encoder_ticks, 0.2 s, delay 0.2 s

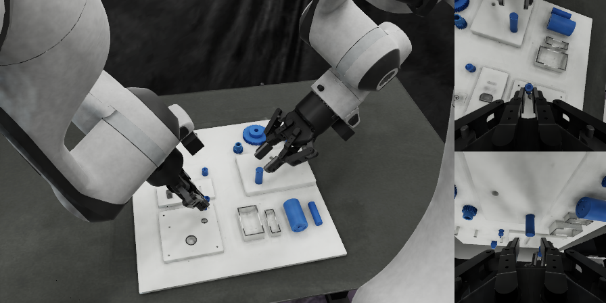R joints 1 23 -12 -129 54 112 -19, 447 -183 84, -18 74 -64, -97 -24 0, 32. L joints -30 12 -2 -144 -69 155 60, 382 -32 71, -3 -47 -88, -95 -25 17, 11. Camera -107 9 720, 67 -13 -73, -19 -98 0
2063,2305,1911,575,2660,3317,1833,32,1704,2183,2020,405,1258,3807,2728,11

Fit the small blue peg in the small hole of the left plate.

2063,2301,1910,573,2659,3317,1835,32,1702,2197,2017,396,1250,3813,2733,0
